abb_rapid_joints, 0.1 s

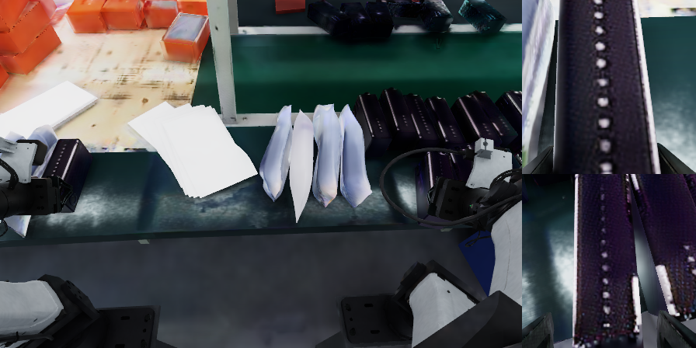R joints -47 45 23 -32 -18 -23, 187 -384 92, 60 -19 -77, -31 -95 0, 66. L joints 41 76 28 -10 26 36, 262 391 56, 65 -1 -76, -4 -100 -1, 58. Camera -74 -10 571, 57 -4 -82, -5 -100 1
T_ROB_R: MoveAbsJ [-47.1,45.1,22.8,-32.4,-18.2,-23.4], vmax, fine, tool0;
T_ROB_R: g_MoveTo 65.6;
T_ROB_L: MoveAbsJ [40.9,75.6,27.8,-9.9,25.7,35.9], vmax, fine, tool0;
T_ROB_L: g_MoveTo 57.6;

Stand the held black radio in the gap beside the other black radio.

T_ROB_R: MoveAbsJ [-45.8,48.8,18.1,-24.6,-17.3,-22.9], vmax, fine, tool0;
T_ROB_L: MoveAbsJ [42.2,67.3,37.2,-30.2,25.9,37.2], vmax, fine, tool0;
T_ROB_L: g_MoveTo 61.9;
